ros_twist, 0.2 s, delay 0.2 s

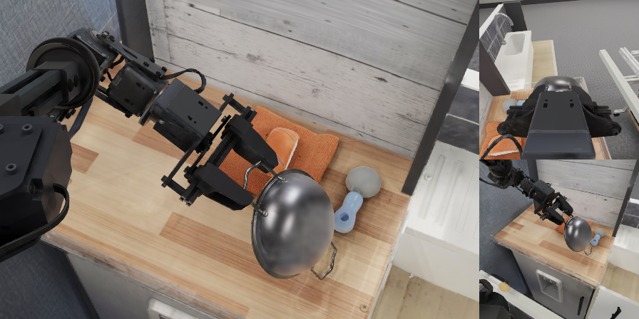R 269 -18 138, -6 -91 -42, -99 9 -5, 36. Camera 12 -134 593, 50 24 -83, 44 -90 0

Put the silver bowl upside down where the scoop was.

twist: {linear: {x: -0.004, y: -0.002, z: -0.011}, angular: {x: -0.03, y: 0.07, z: 0.02}}
gripper: {position: 0.022}
